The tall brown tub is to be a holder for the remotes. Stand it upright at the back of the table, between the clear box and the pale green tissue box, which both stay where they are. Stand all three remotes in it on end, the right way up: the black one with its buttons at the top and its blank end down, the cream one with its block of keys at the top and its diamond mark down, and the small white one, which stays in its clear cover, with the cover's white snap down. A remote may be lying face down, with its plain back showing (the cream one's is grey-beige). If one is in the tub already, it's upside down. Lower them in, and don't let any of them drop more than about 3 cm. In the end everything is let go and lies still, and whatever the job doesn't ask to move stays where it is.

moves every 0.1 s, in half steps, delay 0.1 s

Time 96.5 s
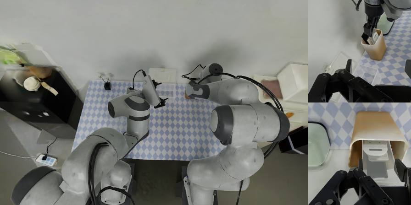C561 R576746420502592539400500505056e572624299 L516702378569546557540541418087e443624245

R496526510
R496526510
R496528508
R496524508
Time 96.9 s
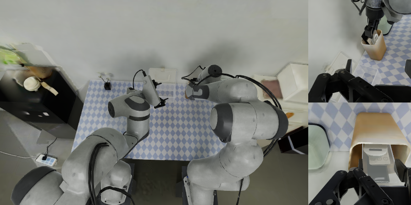C561 R576748420502592540400500505056e573625301 L516702378569546557540541418087e443624245

R494522508
R494522508
R494518508
R494514508
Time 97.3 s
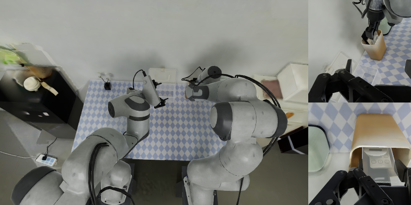C561 R577750420502592540400500505056e573625302 L516702378569546557540541418087e443624245

R492512508
R492510508
R492510508
R492510508
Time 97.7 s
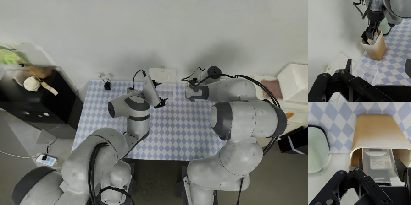C561 R577750420502592540400500505056e573625303 L516702378569546557540541418087e443624245

R494508508
R494506508
R498502508
R500500508
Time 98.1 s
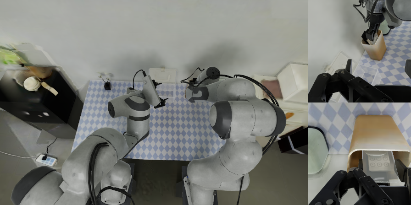C561 R576751420502592540400500506056e573626304 L516702378569546557540541418087e443624245

R500498506
R500498504
hold
hold
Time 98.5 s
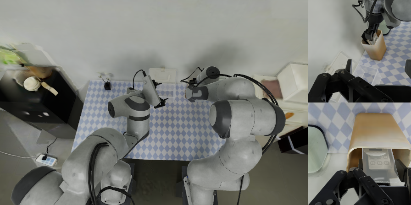C561 R576751421502592540400500506056e573626304 L516702378569546557540541418087e443624245

hold
hold
R500500498498500500514
R500500498498500500514
R500500498498500500514
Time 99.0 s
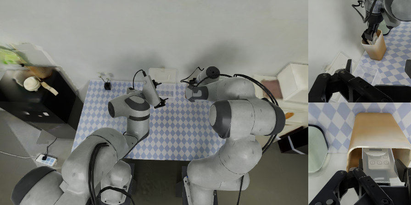C561 R576751421502592540400500506061e573626304 L516702378569546557540541418087e443624245

R500500498498500500509
R500502496
R500502496
R500502496
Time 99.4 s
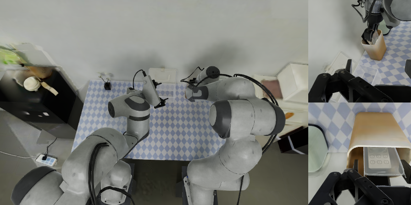C561 R576751421503592540400500506070e573626304 L516702378569546557540541418087e443624245

hold
hold
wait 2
R499456484
R499414470
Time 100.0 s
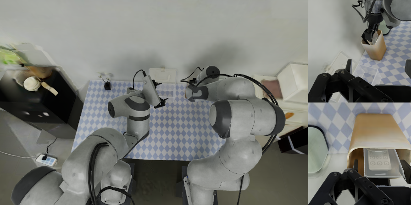C561 R576751421503592539400500506070e573626303 L516702378569546557540541418087e443624245

R498376448
R497356428
R498358410
R499372396
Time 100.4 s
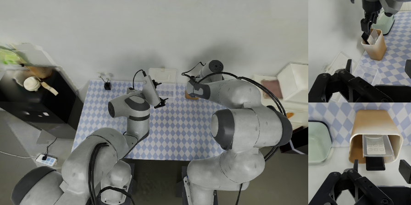C561 R575733417503592539400500507070e571621289 L516702378569546557540541418087e443624245

R501400398
R500420406
R500448424
R499466440
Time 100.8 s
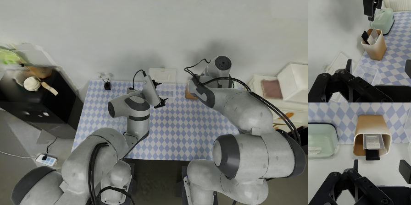C561 R576718405503592539400501507070e569618272 L516702378569546557540541418087e443624245

R500484460
R501496472
R499504482
R499506486
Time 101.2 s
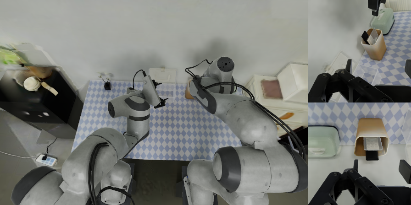C561 R575716402503592539400501507070e568619265 L516702378569546557540541418087e443624245

R499504488
R500504490
R502502492
R502500494
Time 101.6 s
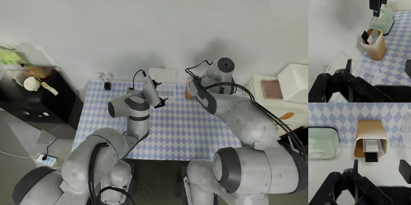C561 R575716401502592538400500506070e568619265 L516702378569546557540541418087e443624245

R502498498
hold
R504498502
R504500504
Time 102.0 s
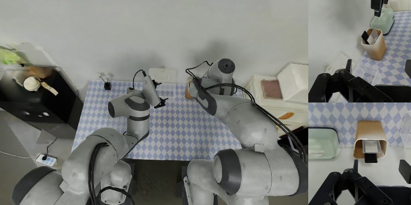C561 R575716400502592539400500505070e568619264 L516702378569546557540541418087e443624245

R504500504
R502502504
R502502504
hold
hold
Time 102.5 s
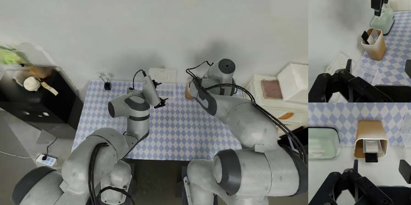C561 R576716400502592539400500506070e568619264 L516702378569546557540541418087e443624245

hold
hold
hold
hold
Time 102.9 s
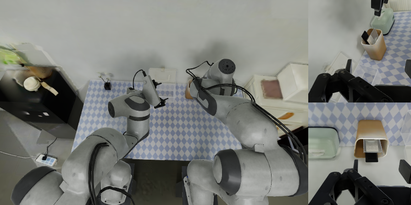C561 R576716400502592539400500506070e568619264 L516702378569546557540541418087e443624245

hold
hold
hold
hold
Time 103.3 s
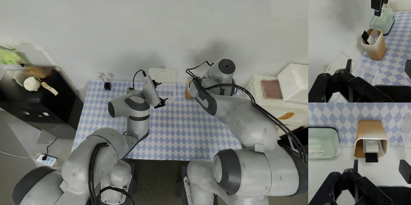C561 R576716400502592539400500506070e568619264 L516702378569546557540541418087e443624245

hold
hold
hold
hold
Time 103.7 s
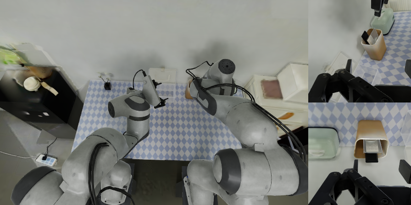C561 R576716400502592539400500506070e568619264 L516702378569546557540541418087e443624245

done
